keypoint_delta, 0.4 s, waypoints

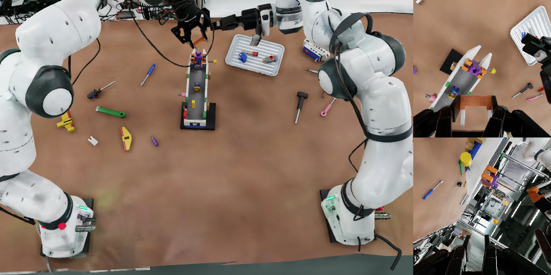R 28 915 911, -98 13 -13, -5 -85 -52, 26. L -27 852 779, 28 95 -11, 82 -18 55, 52. Camera 1221, 0 90 43, 100 0 0

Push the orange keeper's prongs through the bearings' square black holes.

R500500502500504502500496498 L520522520436516509491500572
